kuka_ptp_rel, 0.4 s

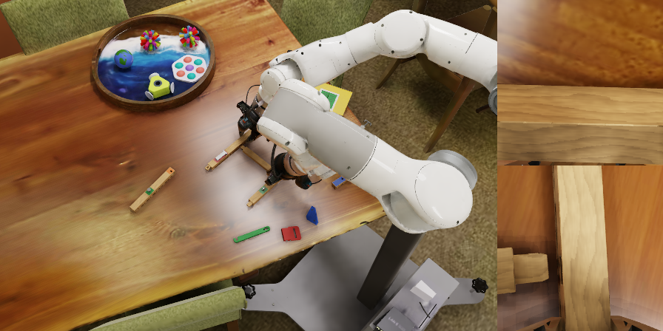R joints 1 -100 -46 -47 76 27 28, 549 130 17, 25 25 -94, 97 -5 24, 22. L joints -23 -71 70 -121 24 31 -32, 409 155 14, 50 1 -86, -3 100 0, 18. Camera -33 693 1204, 36 -36 -86, -71 -70 0

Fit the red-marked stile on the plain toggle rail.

R: PTP_REL {A1 0.35, A2 0.37, A3 -0.07, A4 -0.64, A5 -0.47, A6 -0.98, A7 0.71}
R: GRIP(0.0)
L: GRIP(0.0)
